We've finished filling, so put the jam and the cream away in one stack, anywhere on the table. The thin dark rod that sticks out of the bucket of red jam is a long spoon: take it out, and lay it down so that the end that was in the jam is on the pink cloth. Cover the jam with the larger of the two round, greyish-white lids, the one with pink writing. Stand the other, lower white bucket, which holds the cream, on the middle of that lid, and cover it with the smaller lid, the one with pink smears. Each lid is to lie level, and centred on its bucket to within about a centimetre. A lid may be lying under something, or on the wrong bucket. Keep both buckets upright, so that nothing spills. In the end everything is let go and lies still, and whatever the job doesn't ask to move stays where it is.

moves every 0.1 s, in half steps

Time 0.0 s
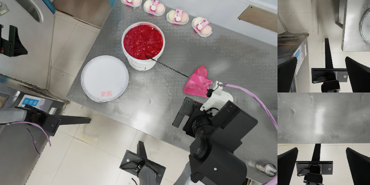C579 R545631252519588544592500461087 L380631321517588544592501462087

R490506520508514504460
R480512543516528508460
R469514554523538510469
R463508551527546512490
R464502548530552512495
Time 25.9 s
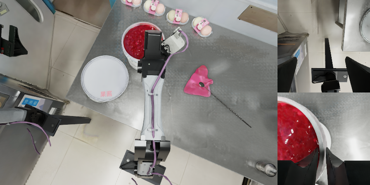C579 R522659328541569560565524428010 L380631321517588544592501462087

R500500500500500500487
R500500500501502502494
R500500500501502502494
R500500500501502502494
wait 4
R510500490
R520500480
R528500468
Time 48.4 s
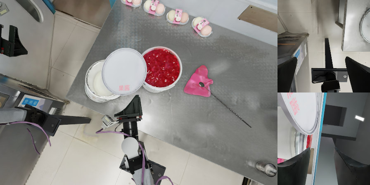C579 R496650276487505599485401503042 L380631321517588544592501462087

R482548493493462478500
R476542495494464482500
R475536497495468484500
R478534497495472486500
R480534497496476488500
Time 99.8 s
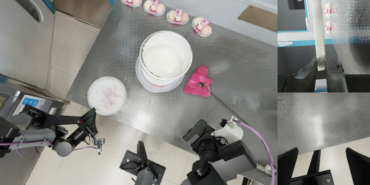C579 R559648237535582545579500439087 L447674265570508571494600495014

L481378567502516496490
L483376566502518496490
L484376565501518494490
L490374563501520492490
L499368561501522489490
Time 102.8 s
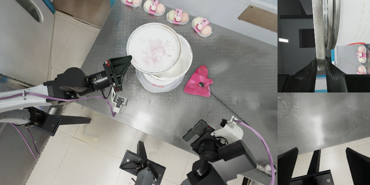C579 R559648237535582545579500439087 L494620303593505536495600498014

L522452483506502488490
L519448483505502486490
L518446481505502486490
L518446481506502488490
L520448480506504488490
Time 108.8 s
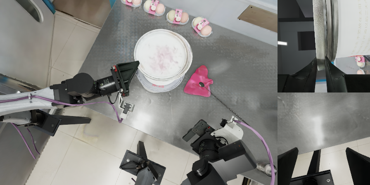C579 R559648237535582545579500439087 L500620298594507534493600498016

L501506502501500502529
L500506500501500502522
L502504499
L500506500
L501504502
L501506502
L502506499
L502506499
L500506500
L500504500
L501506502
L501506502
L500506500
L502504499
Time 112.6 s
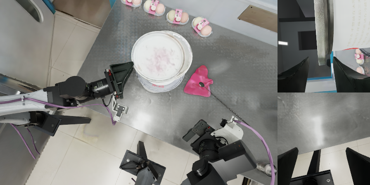C579 R559648237535582545579500439087 L495621296594508534492600499042

hold
hold
L501498502499500496465
L503500500501500494465
L504502502501500492483
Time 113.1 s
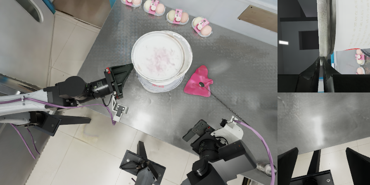C579 R559648237535582545579500439087 L495620296594505534495600499004

L504510502502500493500
L504516502502500493500
L505520504504500495500
L515524506
L522526509
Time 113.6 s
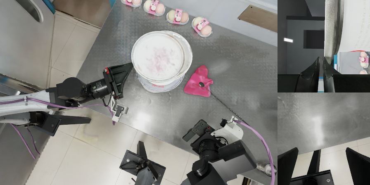C579 R559648237535582545579500439087 L494618296594498534502600500005

L530526512
L535526513
L535514513
L533504513
L531498514
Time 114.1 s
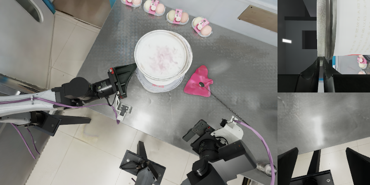C579 R559648237535582545579500439087 L498621297594500534500600500005

L532502516
L528508514
L523510510
L519512508
L519510508
L519510508
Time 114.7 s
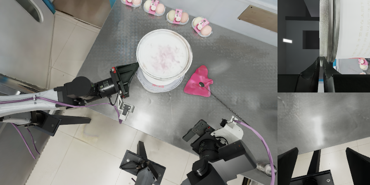C579 R559648237535582545579500439087 L500620297594499534501600500005

L517510509
L513510507
L508506504
L504500505
L501498504
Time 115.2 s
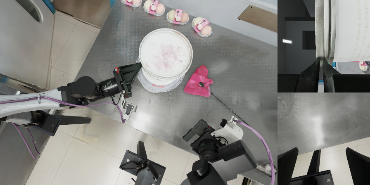C579 R559648237535582545579500439087 L502621298594500534500600500005

hold
hold
hold
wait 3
L478500491499500498540
L458502484499500498540
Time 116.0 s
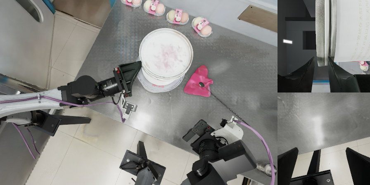C579 R559648237535582545579500439087 L501622298594500534499600501034

L431502475500500500540
L409490467499500498540
L420472468501500494533
L417470468500500493514
L418486465
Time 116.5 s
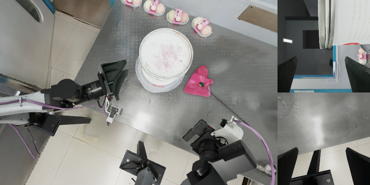C579 R559648237535582545579500439087 L488621295594500534499600501086

L418498462
L437498470
L446502476
L450510478
L450512478
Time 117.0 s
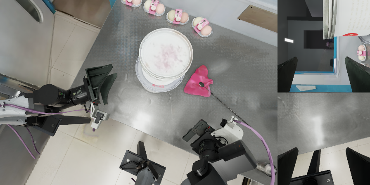C579 R559648237535582545579500439087 L479619291594499533500600501086

L454508480
L458508482
L462512484
L465514484
L466512486
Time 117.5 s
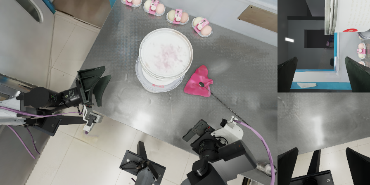C579 R559648237535582545579500439087 L474618289594499533501600501086

L466512486
L469514486
L475514487
L481516489
L483516491
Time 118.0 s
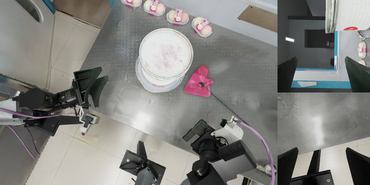C579 R559648237535582545579500439087 L471617288594498533501600501086

L483518491
L483518491
L488510494
L493506498
L496504498
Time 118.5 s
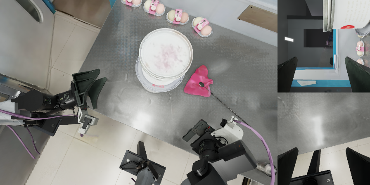C579 R559648237535582545579500439087 L469619287594500534500600501086

L499504498
hold
hold
hold
hold
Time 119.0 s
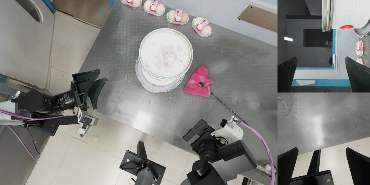C579 R559648237535582545579500439087 L469619287594500534500600500086

hold
hold
hold
hold
hold
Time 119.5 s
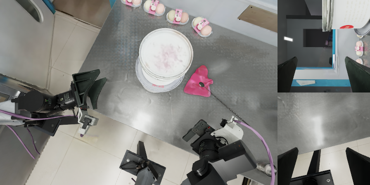C579 R559648237535582545579500439087 L469619287594500534500600500086

hold
hold
hold
hold
hold
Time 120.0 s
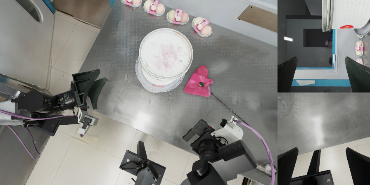C579 R559648237535582545579500439087 L469619287594500534500600500086

done
